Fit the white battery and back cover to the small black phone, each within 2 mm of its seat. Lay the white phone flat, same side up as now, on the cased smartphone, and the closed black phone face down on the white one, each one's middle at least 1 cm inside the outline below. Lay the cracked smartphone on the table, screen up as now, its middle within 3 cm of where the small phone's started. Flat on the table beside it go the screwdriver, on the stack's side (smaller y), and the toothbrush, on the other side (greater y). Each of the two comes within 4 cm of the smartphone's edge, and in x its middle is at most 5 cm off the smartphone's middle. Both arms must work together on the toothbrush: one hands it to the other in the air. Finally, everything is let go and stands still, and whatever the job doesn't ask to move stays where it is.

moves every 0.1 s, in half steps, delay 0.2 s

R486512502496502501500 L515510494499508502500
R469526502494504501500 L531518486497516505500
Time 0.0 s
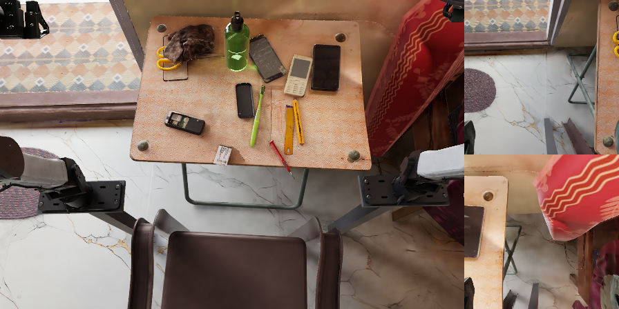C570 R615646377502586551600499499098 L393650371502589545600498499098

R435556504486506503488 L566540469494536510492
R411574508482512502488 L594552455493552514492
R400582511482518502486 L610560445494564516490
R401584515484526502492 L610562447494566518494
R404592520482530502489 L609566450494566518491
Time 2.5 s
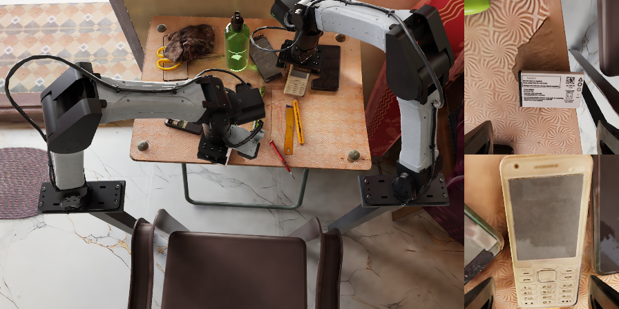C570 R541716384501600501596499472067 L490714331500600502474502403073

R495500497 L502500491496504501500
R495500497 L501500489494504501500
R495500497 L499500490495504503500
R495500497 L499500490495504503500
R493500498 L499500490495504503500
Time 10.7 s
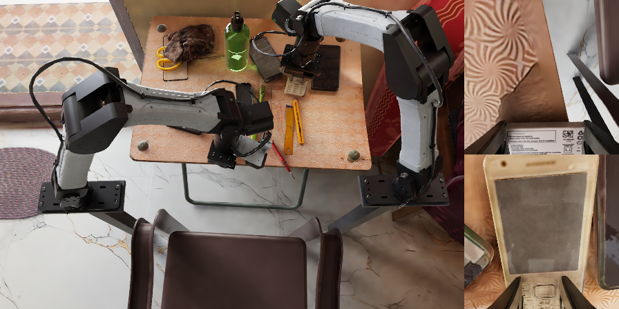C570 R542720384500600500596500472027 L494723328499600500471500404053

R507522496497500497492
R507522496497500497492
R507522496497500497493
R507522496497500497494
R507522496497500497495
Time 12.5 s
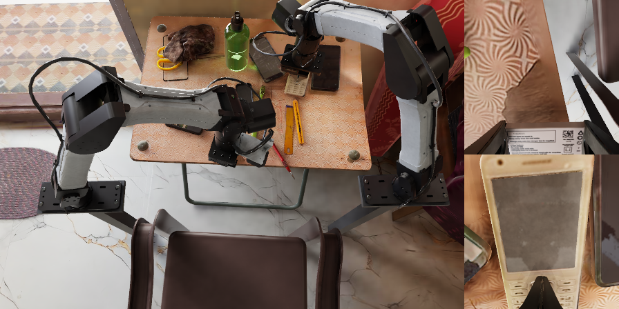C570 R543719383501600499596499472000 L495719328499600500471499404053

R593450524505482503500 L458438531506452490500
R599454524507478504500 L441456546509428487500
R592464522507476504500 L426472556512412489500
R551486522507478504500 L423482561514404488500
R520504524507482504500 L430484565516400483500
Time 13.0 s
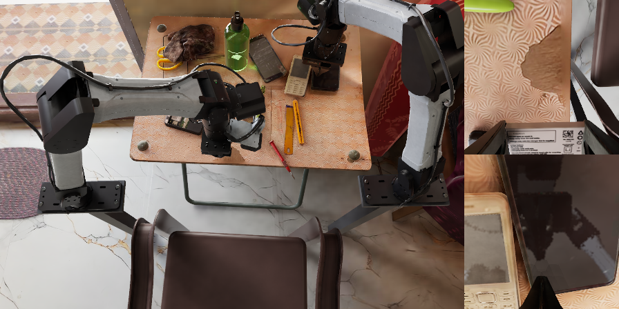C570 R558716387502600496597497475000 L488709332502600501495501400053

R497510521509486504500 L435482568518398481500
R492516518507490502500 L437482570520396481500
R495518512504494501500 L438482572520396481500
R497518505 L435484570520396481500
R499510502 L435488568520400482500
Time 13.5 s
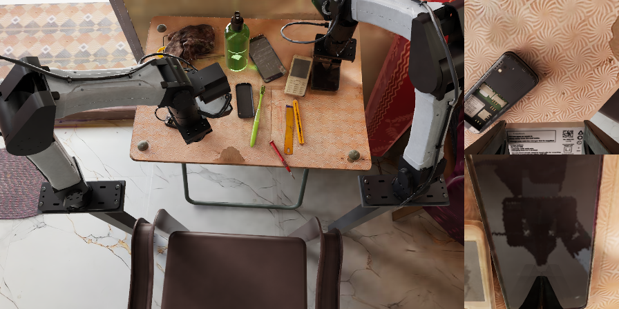C570 R562718390500600499598499482000 L473708342504599509554506416053

L438492565519406485500
L457502556517424487500
L471512549516442490500
L491524537513464493500
L502534532511480495500
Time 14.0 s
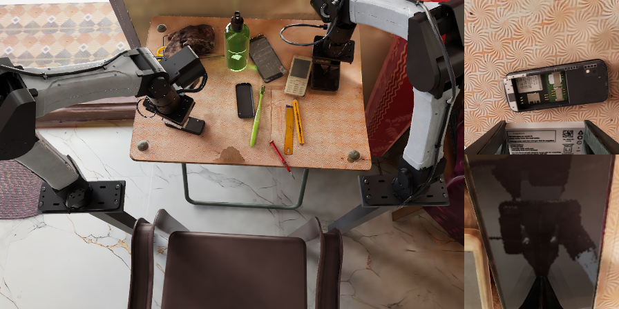C570 R562719391500600499598500482000 L462708352503598518591505458053

L503530526510488498500
L497522519508492500500
L492510517508494500500
L492504517508496500500
L489504515509496502500
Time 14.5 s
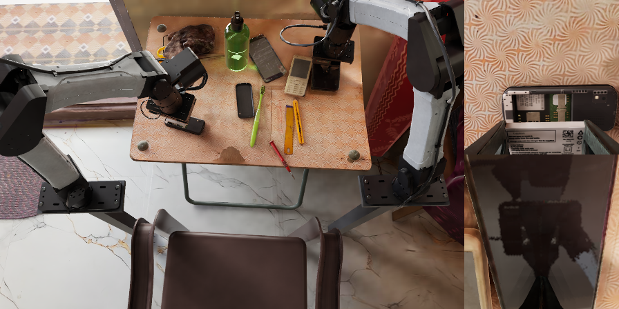C570 R562720391500600499599500483000 L463712355504598521595503468053

L487506514507496502500
L486506512507496502500
L486506512507496502500
L486506510507496502500
L488504511507496502500
L488504511507496502500
L488504511507496502500
L488504511507496502500
L488504511507496502500
L488502509505498503500
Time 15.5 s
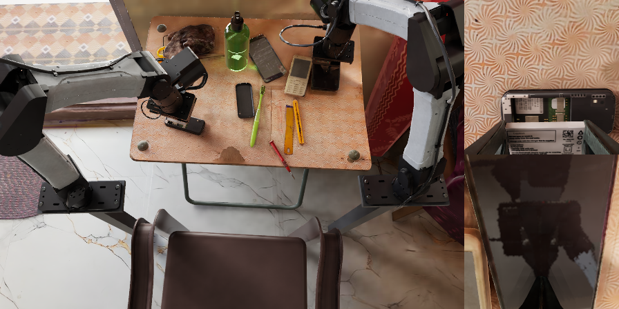C570 R562720391501600500599499484000 L463712355505598522595502468053

L492500508
L497498505
hold
hold
hold
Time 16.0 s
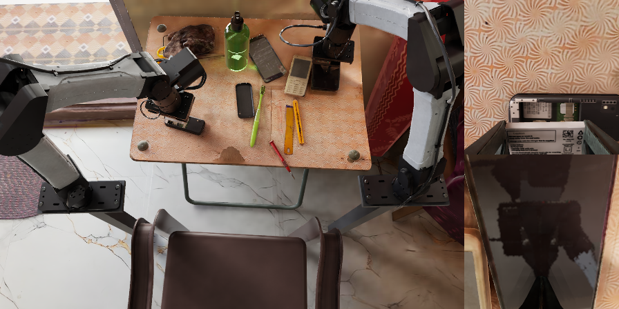C570 R562720391501600500599499484000 L462713357503597523595504470053

R500492500
R500488500
R498478500500500500514
R498466499500500500506
R486460495500502500507
R474456494502504501500
R455460487505508503526
R445466479505514503521
R440470476503518503531
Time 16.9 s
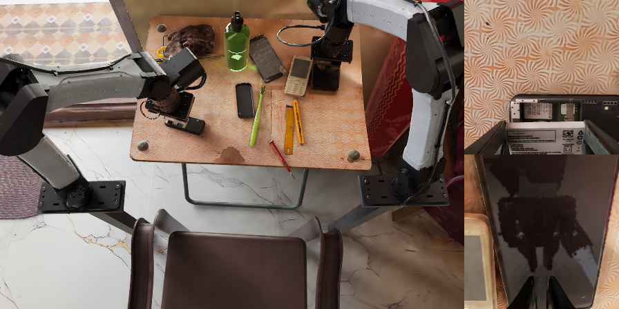C570 R560718389502600498599498485016 L462713357503597524595505470053

R438472476503520503521
R442474482505522503529
R444480481503522503519
R463484491502518501509
R475496500500516502500
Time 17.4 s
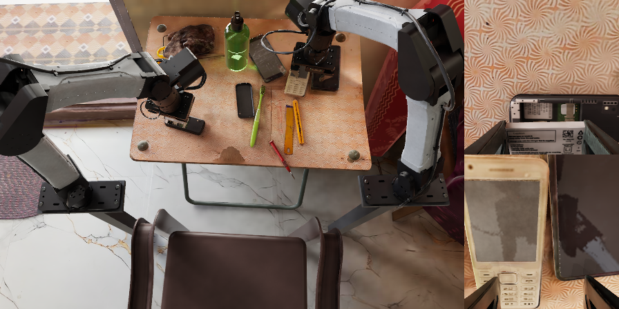C570 R548716382502600499598498480065 L462713357503597524595505470053

R484510508500514502500
R486522512500510500500
R486530512500508500500
R488532509
R492530508
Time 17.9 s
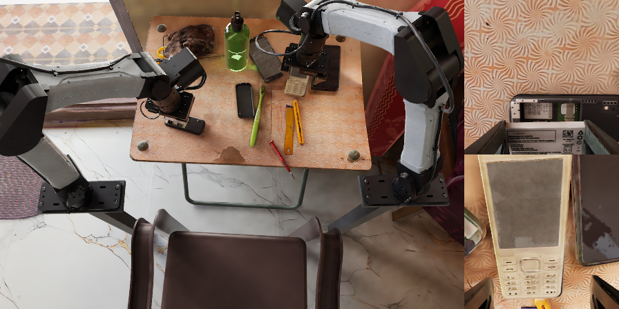C570 R544715381501600500597499474070 L462713357503597524595504470053

R496528507
R499532504
R500530500
R502530500495504497500
R502530500
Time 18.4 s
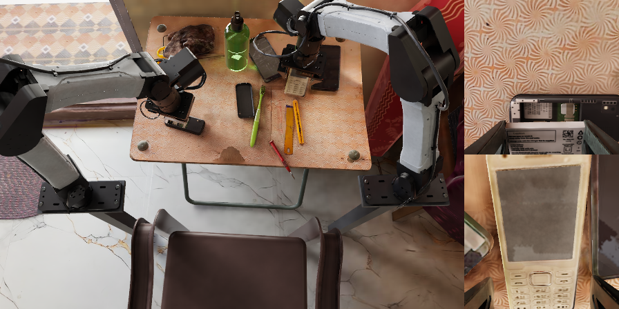C570 R543718383500600501596501473070 L462712357503597524595504470053

R503528497
R503526497
R503522497
R503520497
R503520497495502497500
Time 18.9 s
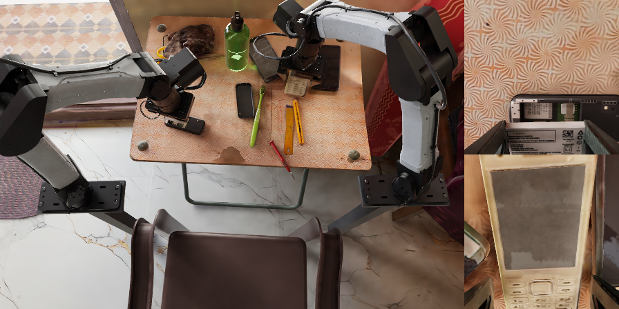C570 R542720383500600501596501473070 L462712357503597524595504470053

R503520497495502497500
R503520497495504497500
R503520497495504497500
R503520497495502497500
R505520497495502497500
R505520497495504497500
R505520495495504497500
R505518497495502497500
R503518497495502497500
R503516497495502497500
R503516497495504497500
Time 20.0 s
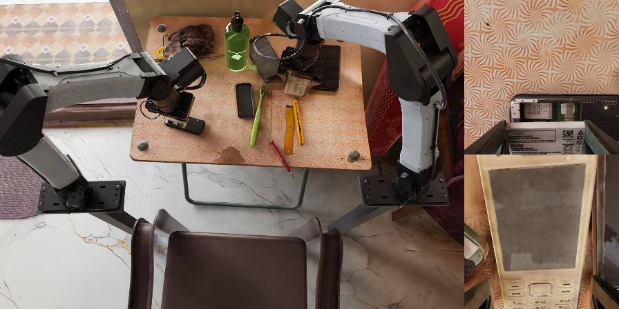C570 R543720383500600501596501473070 L462712357503597524595504470053

R503516497495504497500
R502516500
R502516500
R502516500
R502516500
R502516500
R502516500
R502516500
R502516500
R502514500
R502508500
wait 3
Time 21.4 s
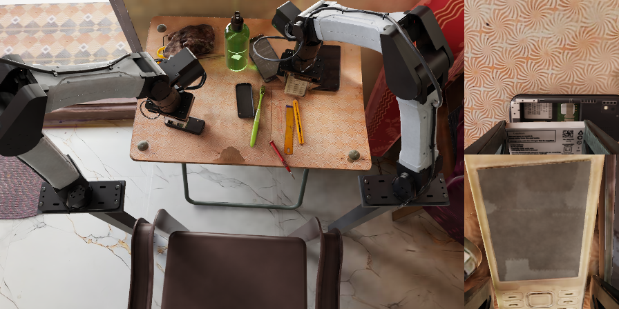C570 R542723382500600500596499472070 L462712357503597524595504470053

R502498501500500500493
R502498501500500500493
R502498501500500500486
R502498501500500500486
R502498501500500500486
R500498502500500500486
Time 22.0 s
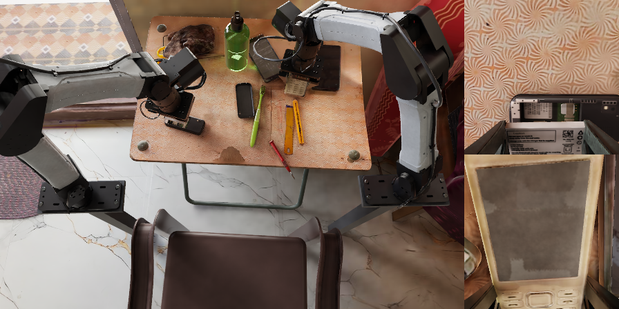C570 R543723382501600500596499472057 L462712357503597524595504470053

R500498500500500500493
R500498500500500500493
R500492500500500500493
R500484500
R500468500
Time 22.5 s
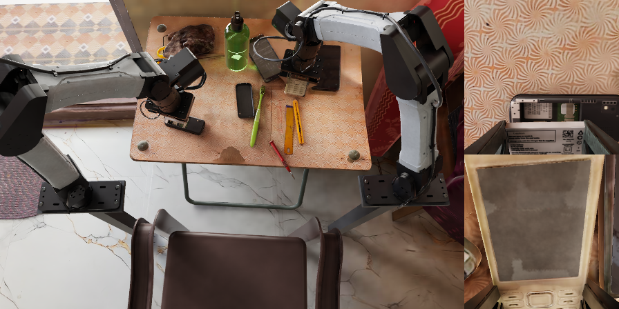C570 R543723382501600500596499472054 L462712357503597524595504470053

R500450502
R503438505
R512432507502498501490
R540442511503492503490
R566448516505488503490
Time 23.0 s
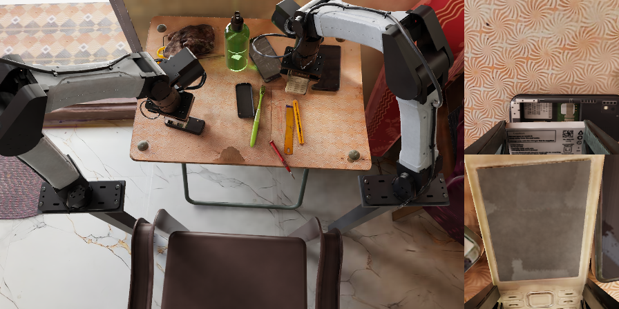C570 R543719382502600498596497472054 L462712357503597524595504470053

R558454516507488504490
R565462512505484505490
R565472510505480505490
R560476508505480505490
R550484516507482504490
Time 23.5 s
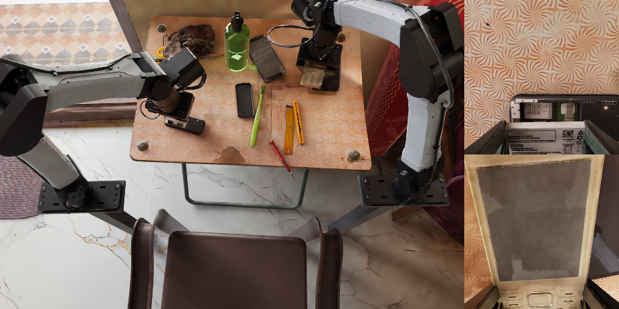C570 R554715385503600496597496474054 L462712357503597524595504470053

R535488522510482506490
R519488518510484506490
R506494515510488506490
R498498515510492506490
R496502516510494506490
